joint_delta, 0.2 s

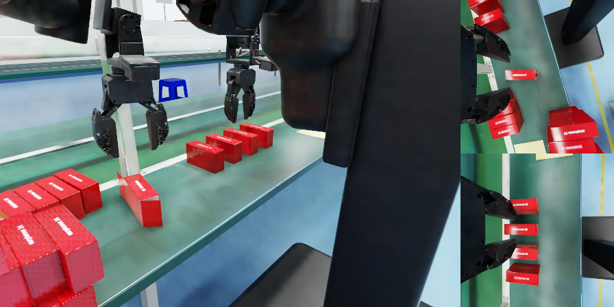R joints 61 -129 -49 -129 11 -15 62, 312 -161 109, 0 0 -100, 0 100 0, 52. L joints 61 94 56 -135 -19 -55 -76, 236 279 141, 1 0 -100, 26 97 0, 68. Camera -286 584 375, 60 -70 -38, -76 -65 1

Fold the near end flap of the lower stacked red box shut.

R500500500500499500501497
